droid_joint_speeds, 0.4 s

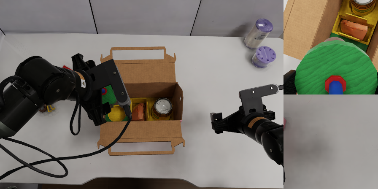R joints 12 58 -31 -4 33 6, 250 -255 190, 56 12 -82, 21 -98 0, 96. L joints -39 80 -78 -2 66 33, 264 96 304, 33 -29 -90, -91 -36 -21, 77. Camera 10 5 863, 40 -1 -91, 0 -100 1

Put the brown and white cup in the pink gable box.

[0.00, 0.00, 0.00, 0.00, 0.00, 0.00, 0.03, 0.00, 0.04, 0.01, -0.02, 0.00, 0.05, 0.34]
